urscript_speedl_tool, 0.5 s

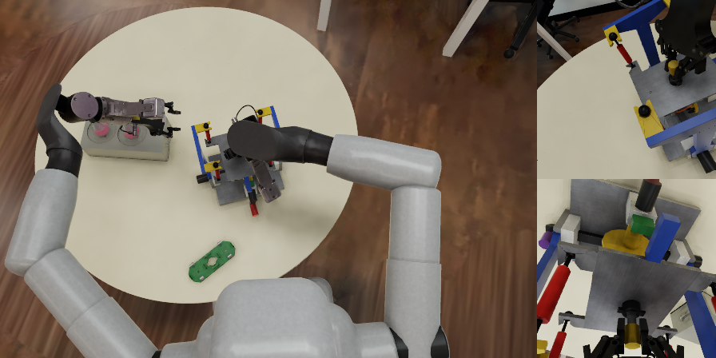R -93 986 427, -18 94 30, -87 0 -50, 14. L -263 955 499, 64 73 24, -2 33 -94, 36. Camera 1176, -2 94 33, 100 2 0

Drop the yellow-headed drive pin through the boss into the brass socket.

speedl(in_tool([0.009, 0.001, 0.016, 0.00, 0.00, 0.00]), a=5) # right
rq_move(255) # right
speedl(in_tool([0.000, 0.000, 0.000, 0.00, 0.00, 0.00]), a=5) # left
rq_move(122) # left
